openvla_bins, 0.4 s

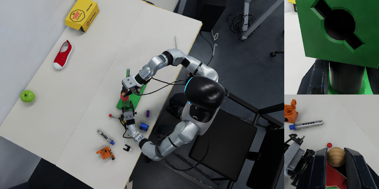R -89 -3 932, -69 60 40, -58 -79 19, 17. L -89 44 1097, -21 -94 25, 98 -20 5, 34. Camera 1159, 0 -24 -97

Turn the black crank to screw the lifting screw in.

119 125 130 128 128 128 0 128 128 128 128 128 128 0
